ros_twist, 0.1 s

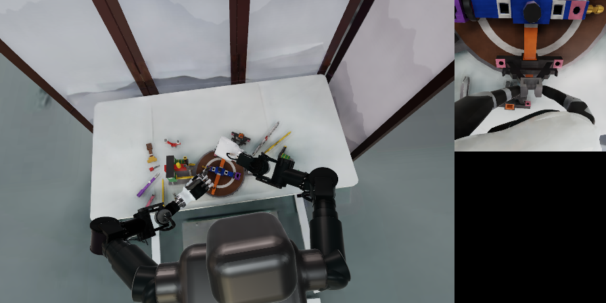R 479 12 93, 24 -5 -97, 34 94 4, 23, tips -30 132 183, -35 171 191, -34 130 137, -57 133 135, -75 133 133. L 382 85 170, 51 -52 68, 67 -26 -70, 27, tips 47 128 182, 54 171 190, 48 129 136, 70 130 131, 89 132 128. Camera 40 19 1244, 36 -2 -93, -8 -100 -2

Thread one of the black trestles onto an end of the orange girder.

right_twist: {linear: {x: -0.013, y: 0.004, z: 0.008}, angular: {x: 0.00, y: 0.00, z: 0.00}}
right_gripper: {position: 0.040}
right_thumb: {thumb_x: -0.006, thumb_y: -0.018, thumb_z: 0.009}
right_index: {index_x: -0.007, index_y: 0.039, index_z: 0.009}
right_middle: {middle_x: 0.000, middle_y: 0.000, middle_z: 0.000}
right_ring: {ring_x: 0.000, ring_y: 0.000, ring_z: 0.000}
right_little: {little_x: 0.000, little_y: 0.000, little_z: 0.000}
left_twist: {linear: {x: -0.001, y: 0.008, z: -0.001}, angular: {x: 0.00, y: 0.00, z: 0.00}}
left_gripper: {position: 0.032}
left_thumb: {thumb_x: 0.000, thumb_y: 0.000, thumb_z: 0.000}
left_index: {index_x: 0.000, index_y: 0.000, index_z: 0.000}
left_middle: {middle_x: 0.000, middle_y: 0.000, middle_z: 0.000}
left_ring: {ring_x: 0.000, ring_y: 0.000, ring_z: 0.000}
left_little: {little_x: 0.000, little_y: 0.000, little_z: 0.000}
